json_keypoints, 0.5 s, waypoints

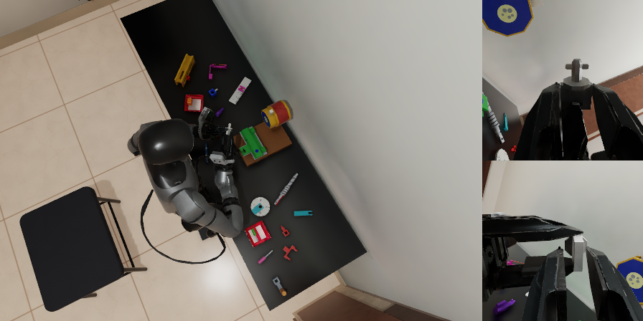R 220 67 192, 48 79 39, 73 -60 32, 18. L 225 80 195, 81 -48 34, -40 0 92, 26. Camera 87 -322 1257, 12 25 -96, 90 -44 0
{"right": {"points": [162.6, -27.3, 145.4, 206.3, 78.7, 185.5, 234.4, 55.6, 197.7]}, "left": {"points": [128.1, 138.3, 154.2, 215.6, 80.2, 216.5, 233.8, 80.4, 174.4]}}

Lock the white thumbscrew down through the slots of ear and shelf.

{"right": {"points": [163.3, -27.1, 146.5, 214.4, 73.0, 189.8, 229.0, 60.9, 196.0]}, "left": {"points": [128.2, 138.3, 154.2, 220.7, 80.2, 204.7, 228.7, 80.3, 186.4]}}
